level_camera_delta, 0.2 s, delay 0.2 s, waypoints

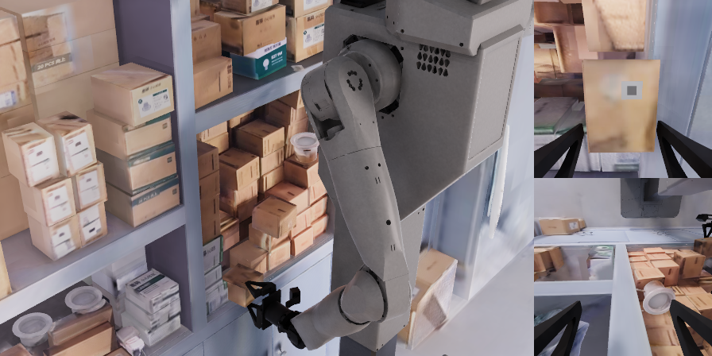R 289 783 1890, -3 100 -3, -69 -4 -73, 90. L -47 1250 1567, -68 0 73, 0 100 0, 75. Camera 1284, 0 49 87, 100 0 0

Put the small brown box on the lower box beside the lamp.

R500500500500500500499 L500500500499501501482
